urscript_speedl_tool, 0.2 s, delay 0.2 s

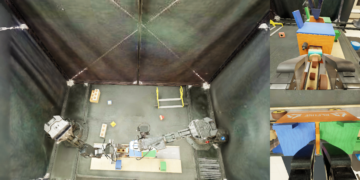R 47 1061 110, -1 100 3, 100 1 -3, 7. L -62 1129 101, 97 23 8, 9 -3 -100, 31. Camera 1240, 0 90 44, 100 0 0

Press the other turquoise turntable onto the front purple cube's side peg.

speedl(in_tool([0.000, 0.000, 0.002, -0.02, 0.00, -0.02]), a=5) # right
rq_move(255) # right
speedl(in_tool([0.030, 0.014, 0.003, -0.02, 0.07, 0.00]), a=5) # left
rq_move(255) # left
